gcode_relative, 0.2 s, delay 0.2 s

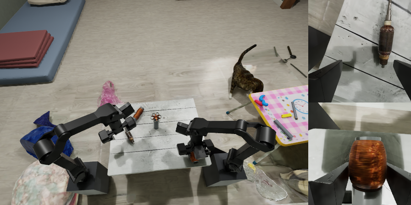R 63 -209 27, -34 -3 -94, -8 100 0, 42. L 175 189 102, 0 1 -100, 46 -89 -1, 69. Camera -167 13 902, 56 -2 -83, -6 -100 -1

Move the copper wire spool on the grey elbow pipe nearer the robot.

T1 G91 G1 X0.0 Y0.0 Z0.0 A-0.2 B0.1 C0.0 S58.4
T2 G91 G1 X0.0 Y0.0 Z0.0 A0.0 B0.0 C0.0 S70.2
